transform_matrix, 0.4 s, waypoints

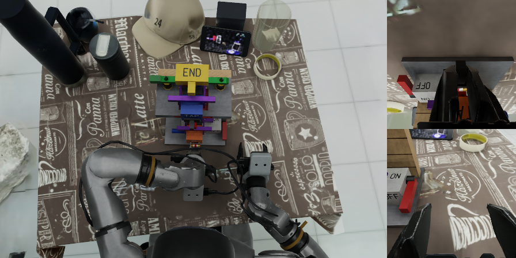R 279 -142 74, 92 -3 -40, -4 -100 0, 57. L 249 16 64, 39 -1 -92, 2 100 0, 9. Camera 103 1 873, 27 2 -96, 1 -100 -2
right matrix: 0.401 -0.035 0.916 0.279 -0.019 -0.999 -0.030 -0.142 0.916 -0.005 -0.401 0.074; gripper: 0.057
left matrix: -0.921 0.022 0.389 0.249 0.018 1.000 -0.013 0.016 -0.389 -0.005 -0.921 0.064; gripper: 0.009

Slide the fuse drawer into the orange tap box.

right matrix: 0.401 -0.035 0.915 0.279 -0.018 -0.999 -0.030 -0.142 0.916 -0.005 -0.402 0.074
left matrix: -0.918 0.008 0.395 0.260 0.006 1.000 -0.007 0.017 -0.395 -0.004 -0.919 0.066; gripper: 0.000
